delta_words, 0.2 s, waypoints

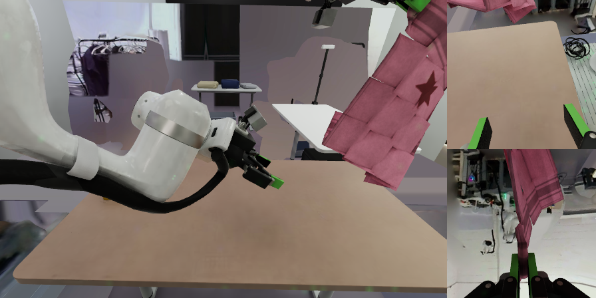R 370 -95 451, 88 48 -8, 9 0 100, 12. L 133 269 399, 86 51 9, 10 0 -99, 87. Camera 498, 1 45 89, 100 -2 0

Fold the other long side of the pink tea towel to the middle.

R right 1 down 1 away 1 tipaway 0 close 12 L left 1 up 1 away 1 tipaway 0
